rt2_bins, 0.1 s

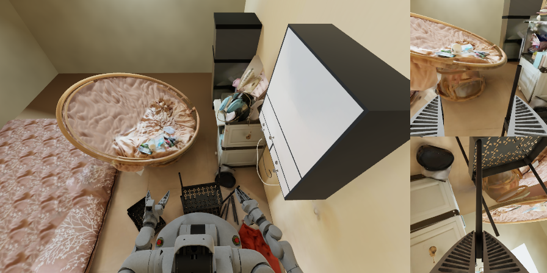R 419 -259 525, 87 37 -32, -25 89 37, 11. L 402 253 551, 92 0 -39, 0 -100 0, 119. Camera -63 -28 1652, 65 -1 -76, -1 -100 1

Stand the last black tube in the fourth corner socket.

0 127 131 128 124 127 129 255 128 128 128 128 128 128 2
